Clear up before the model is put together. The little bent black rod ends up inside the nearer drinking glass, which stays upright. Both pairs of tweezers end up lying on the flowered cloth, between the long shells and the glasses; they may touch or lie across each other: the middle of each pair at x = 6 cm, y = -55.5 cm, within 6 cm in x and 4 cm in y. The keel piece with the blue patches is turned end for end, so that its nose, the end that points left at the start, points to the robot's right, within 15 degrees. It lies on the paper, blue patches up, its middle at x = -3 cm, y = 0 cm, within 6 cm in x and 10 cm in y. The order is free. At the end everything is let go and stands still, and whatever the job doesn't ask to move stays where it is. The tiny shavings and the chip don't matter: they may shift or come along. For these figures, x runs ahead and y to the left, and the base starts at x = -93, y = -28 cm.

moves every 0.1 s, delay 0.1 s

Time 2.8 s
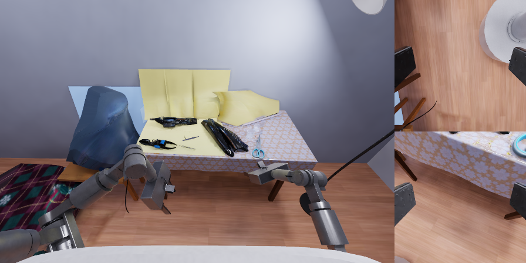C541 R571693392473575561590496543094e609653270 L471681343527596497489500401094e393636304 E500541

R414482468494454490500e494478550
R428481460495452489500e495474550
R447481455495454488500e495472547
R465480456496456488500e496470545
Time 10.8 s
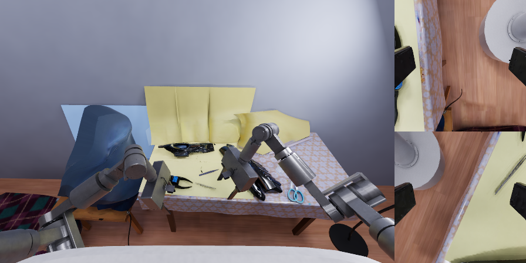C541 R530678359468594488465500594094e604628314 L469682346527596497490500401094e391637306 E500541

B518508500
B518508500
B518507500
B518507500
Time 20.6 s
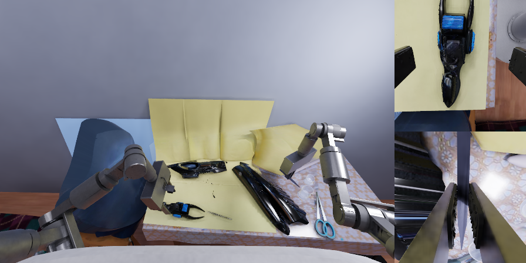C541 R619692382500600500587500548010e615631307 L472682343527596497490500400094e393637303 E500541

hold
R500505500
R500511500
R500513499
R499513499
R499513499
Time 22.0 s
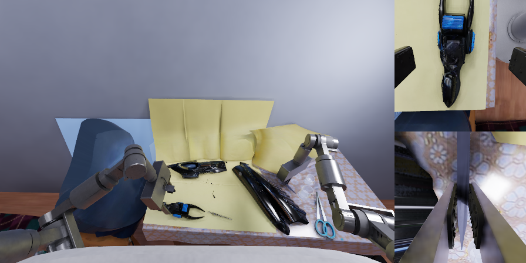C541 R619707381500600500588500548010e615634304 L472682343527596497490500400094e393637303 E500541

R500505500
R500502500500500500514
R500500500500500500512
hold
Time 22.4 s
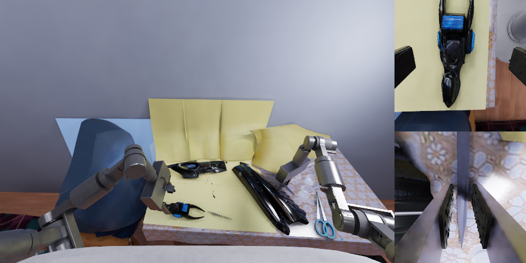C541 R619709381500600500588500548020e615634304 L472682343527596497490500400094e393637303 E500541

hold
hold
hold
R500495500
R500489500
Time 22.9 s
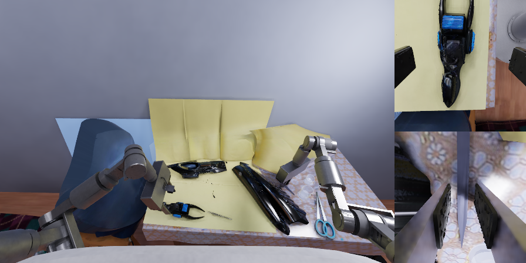C541 R619709381500600500588500548022e615634304 L472682343527596497490500400094e393637303 E500541

R500486500
R500487500
R500487500
R500487500
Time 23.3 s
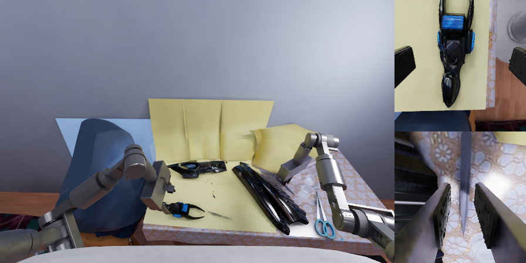C541 R618704381500600500587500549022e615634304 L472682343527596497490500400094e393637303 E500541

R500487500500500500511
R500486500500501500511
R500486500
R500486500
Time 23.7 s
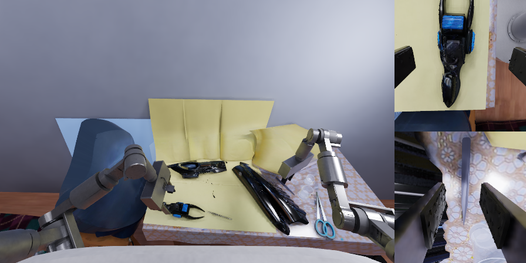C541 R618698381499600500587501549033e615633305 L472682343527596497490500400094e393637303 E500541

R501493500
hold
hold
hold
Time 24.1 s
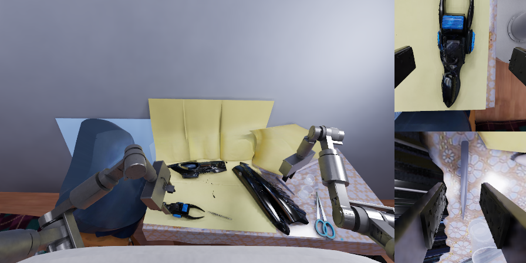C541 R618695381499600500587500549033e615632305 L472682343527596497490500400094e393637303 E500541

R497499502501499499500e499500500
R489496507503497499500e498501500
R478494512505495499500e497501500
R466492516507494499500e495502500
R453490516508491499500e494502500
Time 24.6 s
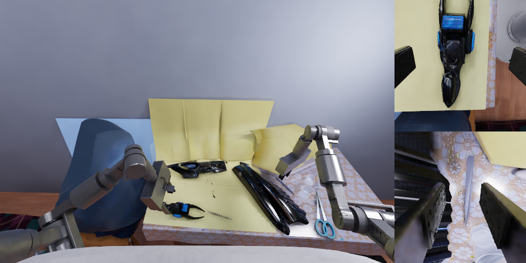C541 R612693384501600505585497552033e614633305 L472682343527596497490500400094e393637303 E500541

R441490513509488499500e494503500
R429492508509486500500e494503500
R420496498507484502500e494503500
R416501484505483502500e495503499
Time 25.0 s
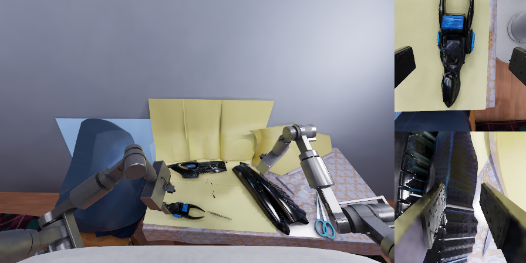C541 R585690388498598518574489566033e612634305 L472682343527596497490500400094e393637303 E500541

R415505472504482503500e496504499
R416511458501481503500e496503499
R425516447498482503500e497502499
R435518440497483503500e498502499
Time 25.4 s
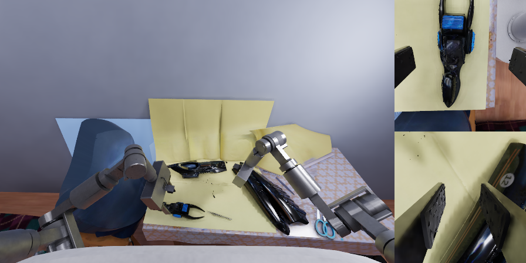C541 R549693374489597520555489583033e610635305 L472682343527596497490500400094e393637303 E500541

R447519437495485502500e499502499
R459520438494486501500e499501500
R471517445495489501500e500501500
R482513458495492500500e501500500
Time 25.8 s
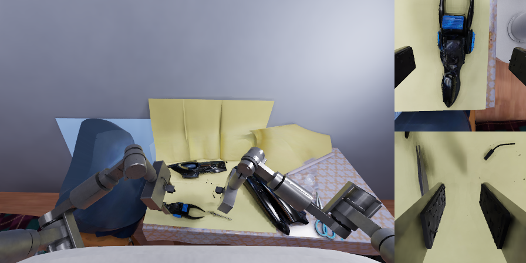C541 R528701348482598510536497593033e609636305 L472682343527596497490500400094e393637303 E500541

R491508475497495500500e500500501
R497502492e501500500
hold
hold
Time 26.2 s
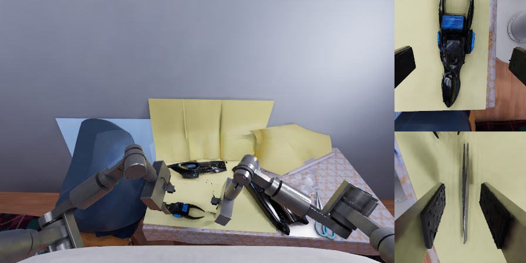C541 R524703339482598505530500595033e609636305 L472682343527596497490500400094e393637303 E500541

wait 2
R500506501498500495500
R500512501496500489500
R499513502496500488500e461501499
R498512502497500488500e459503495
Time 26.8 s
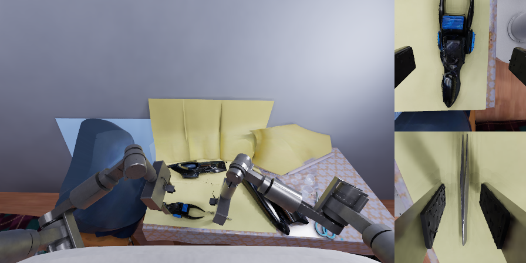C541 R525707340492600502531501595033e603635307 L471682343527596497490500400094e393637303 E500541

R499507500498501494500
R498503499
R500504500e493509489
R500503500e491510487
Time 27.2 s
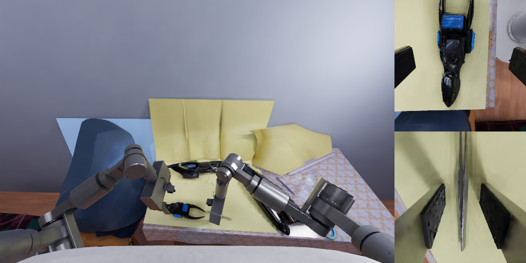C541 R524709341499600500531500595033e593635305 L471682343527596497490500400094e393637303 E500541

R499503498
R500501499500500500467
R500500499500500500467
R500501499500500500486
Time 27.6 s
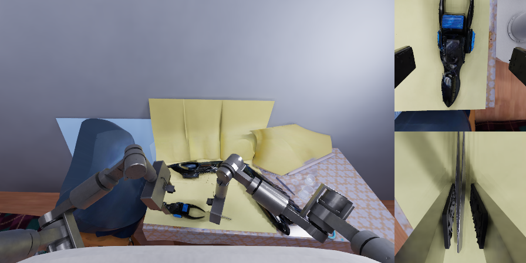C541 R524710341499600500531500595011e592638302 L472682343527596497490500400094e393637303 E500541

R499500500500500500493
R500500500500500500493
R500500499500500500493
R500495499
R500489499
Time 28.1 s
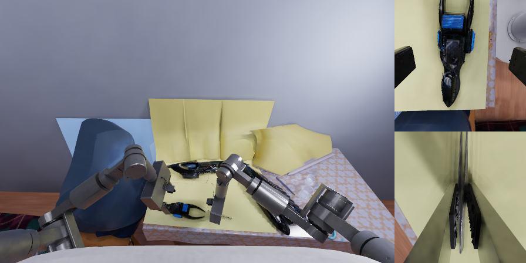C541 R524710341499600500531500595008e592638302 L472682343527596497490500400094e393637303 E500541

R500486500
R500487500e495501498
R500487500e494501498
R499487501
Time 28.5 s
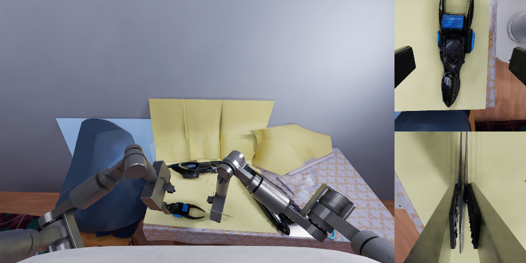C541 R525704341500600500532500595008e591637303 L472682343527596497490500400094e393637303 E500541

R500487500
R500486500
R500492500
hold
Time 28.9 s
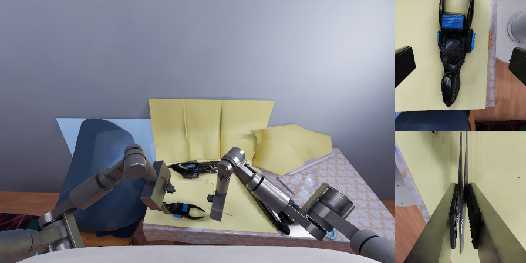C541 R525700340500600500531500595008e591637303 L472682343527596497490500400094e393637303 E500541

hold
hold
R501499504e499499501
R507496515501504501493e501499501
R515492527502509502493e504500501
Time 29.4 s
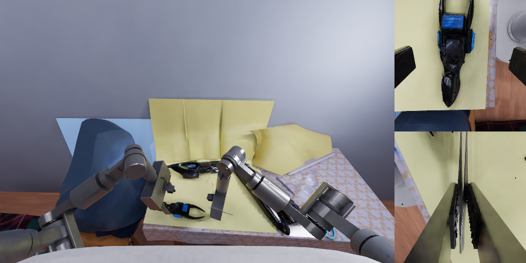C541 R525699341499600500532500595008e591636304 L471682343527596497490500400094e393637303 E500541

R526489539503514502493e507499501
R536487547504517502493e509499501
R548486551504520502493e510499501
R562487552503523501493e513498501
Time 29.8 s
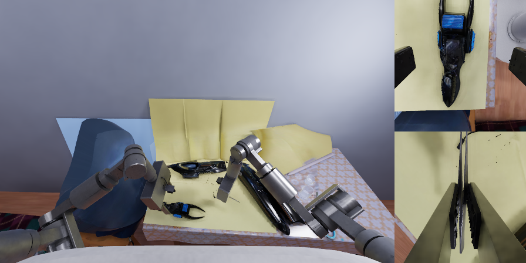C541 R537693360497600506552497585008e594636304 L471682343527596497490500400094e393637303 E500541

R572489548502524501493e514497502
R580491541501525501493e516497502
R588494532500526500493e518497502
R589497522499525500493e518497501
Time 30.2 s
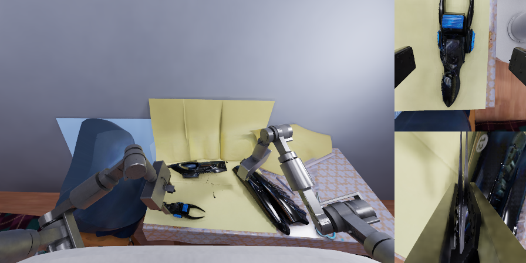C541 R569688379498599510580495560008e600635305 L471682343527596497490500400094e393637303 E500541

R589501511497523500493e518496501
R582503501496521501493e518496501
R574504495496520501493e517497500
R564506490496517501493e515497500
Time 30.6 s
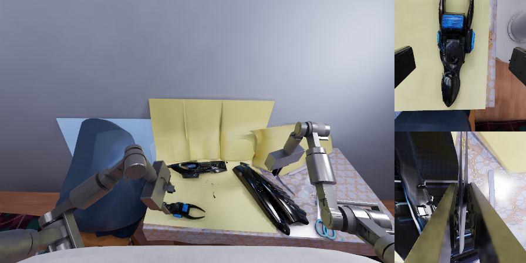C541 R605689384500600506595498530008e607633306 L471682343527596497490500400094e393637303 E500541

R550506489496513501493e512498500
R537505490497510501493e510498500
R520503494499505500493e506500499
R508501497e502500499
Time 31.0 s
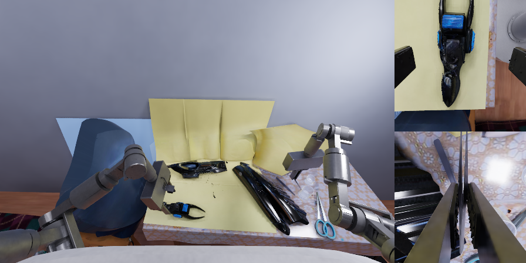C541 R625691380500600501599500512008e612632306 L471682343527596497490500400094e393637303 E500541

hold
hold
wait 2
R500506500
R500512500
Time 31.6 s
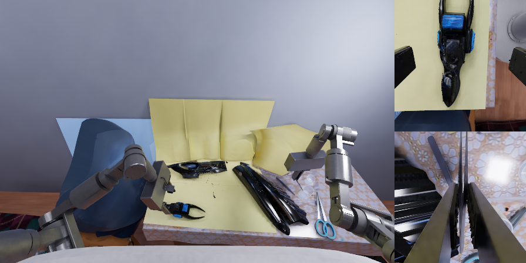C541 R626691379500600501599500512008e613632305 L471682343527596497490500400094e393637303 E500541

R500513500
R500513500
R499513500
R500513500
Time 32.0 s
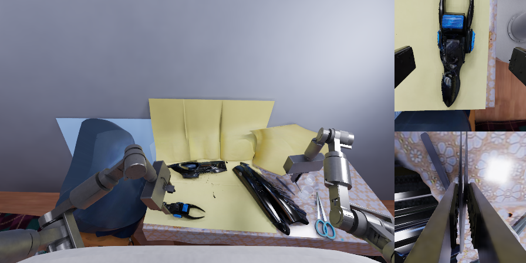C541 R626697379500600501599500512008e613633304 L471682343527596497490500400094e393637303 E500541

R500513500
R500513501
R500513500
R500512500
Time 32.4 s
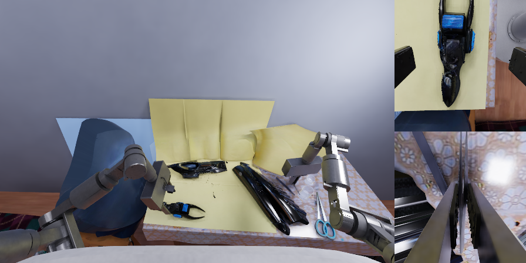C541 R626702379500600501599499512008e613634304 L471682343527596497490500400094e393637303 E500541

R500513500
R500513501
R499509500
R500504500
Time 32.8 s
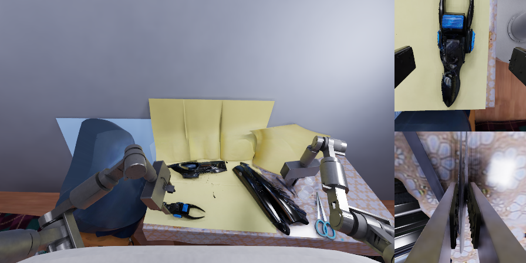C541 R626708379500600500599500513008e613634303 L471682343527596497490500400094e393637303 E500541

R500501500500500500514
R500500500500500500514
R500500500500500500505
hold
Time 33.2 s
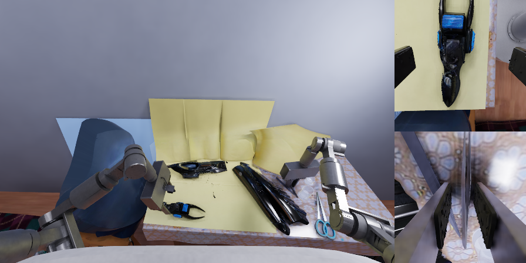C541 R626709379500600500599500513021e613635303 L471682343527596497490500400094e393637303 E500541

hold
hold
R500494500
R500489500
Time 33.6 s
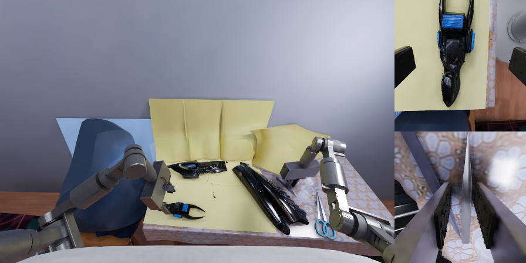C541 R626708379500600500599500513021e613635303 L471682343527596497490500400094e393637303 E500541

R500487500
R500487500
R500486501
R500486500
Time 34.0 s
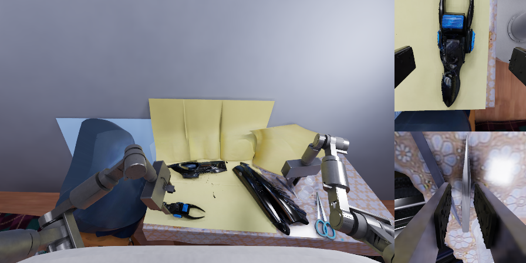C541 R626703379500600500599500512021e613634303 L471682343527596497490500400094e393637303 E500541

R500486500500500500509
R500487500500500500509
R500487500
R500486500
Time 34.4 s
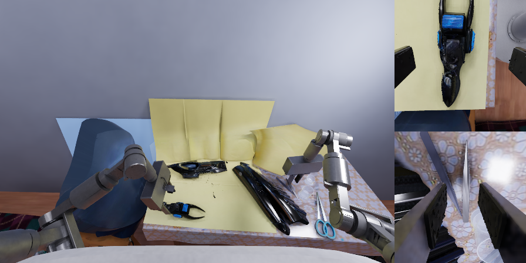C541 R626698379500600500599500512030e613633304 L471682343527596497490500400094e393637303 E500541

R500492500
R500498500
hold
hold
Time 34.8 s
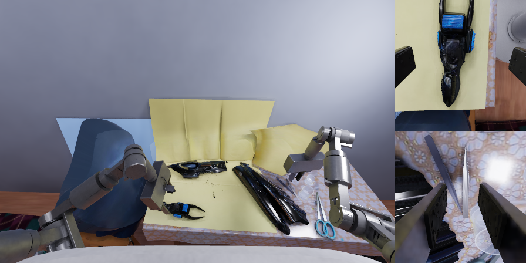C541 R626694379500600501599500512030e611633305 L471682343527596497490500400094e393637303 E500541

R483496500e491500502
R439485498499500500500e467501502
R393471492e441501501
R375461482e429500497
R387459476e434497494
